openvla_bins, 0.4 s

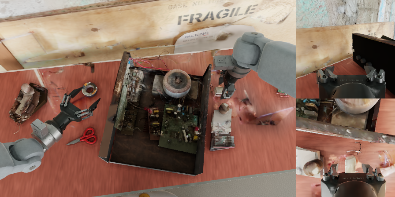R 294 -30 960, -2 37 93, 2 -93 37, 65. L -216 -19 886, 54 -65 53, 83 53 -20, 82. Camera 914, 1 -37 -93

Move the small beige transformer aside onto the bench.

128 129 133 128 128 128 162 128 128 128 128 128 128 207
